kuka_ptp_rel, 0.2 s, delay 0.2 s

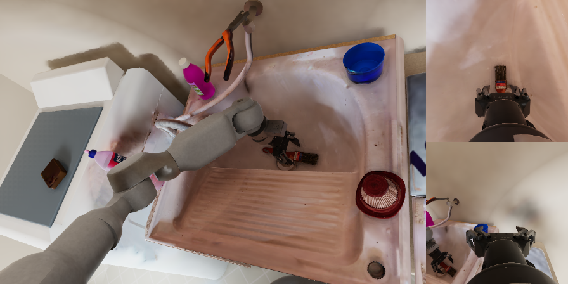R joints -81 44 47 119 49 -35 -9, 537 -329 200, 91 29 -29, 29 -96 -4, 102. L joints 17 -70 46 -50 6 15 56, 543 61 -216, 4 -27 -96, -98 18 -9, 67. Camera 145 -206 703, 37 52 -77, 23 -85 -47

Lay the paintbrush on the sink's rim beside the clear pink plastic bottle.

L: PTP_REL {A1 -0.07, A2 0.03, A3 0.08, A4 -0.05, A5 0.05, A6 -0.13, A7 0.17}
L: GRIP(0.0)
